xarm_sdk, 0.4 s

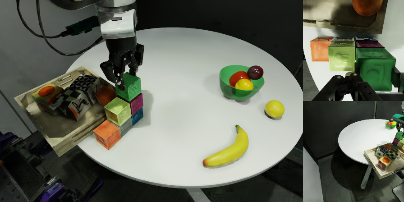R 501 -82 157, 0 1 -100, 100 -2 0, 49. Camera 202 -407 492, 57 45 -69, 60 -80 -3
arm.set_servo_cartesian([501.2, -81.7, 156.9, 179.8, -0.3, 89.0])
arm.set_gripper_position(472)

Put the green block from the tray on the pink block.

arm.set_servo_cartesian([502.2, -82.1, 156.1, 179.8, -0.2, 89.0])
arm.set_gripper_position(85)
